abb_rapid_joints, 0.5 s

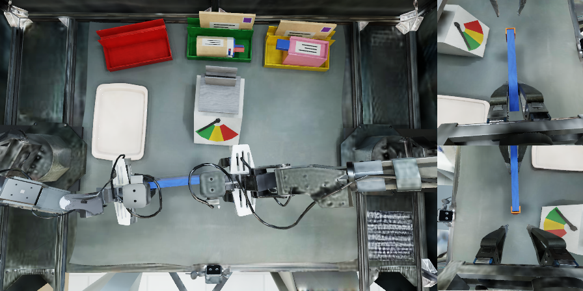R joints 7 5 25 -2 29 5, -48 -18 102, -5 51 -86, 100 8 0, 41. L joints -25 -13 57 62 23 -86, -68 153 65, 8 -63 -78, -99 -10 -2, 17. Camera -10 -1 705, 7 -2 -100, 0 -100 2
T_ROB_R: MoveAbsJ [7.1,4.8,24.6,-2.2,29.3,4.7], vmax, fine, tool0;
T_ROB_R: g_MoveTo 41.2;
T_ROB_L: MoveAbsJ [-25.3,-13.1,57.4,61.8,22.8,-85.7], vmax, fine, tool0;
T_ROB_L: g_MoveTo 17.0;

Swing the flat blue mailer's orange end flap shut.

T_ROB_R: MoveAbsJ [6.6,-9.6,36.9,-10.0,29.2,16.8], vmax, fine, tool0;
T_ROB_R: g_MoveTo 41.9;
T_ROB_L: MoveAbsJ [-17.6,-21.2,51.8,37.5,26.7,-54.6], vmax, fine, tool0;
T_ROB_L: g_MoveTo 0.0;
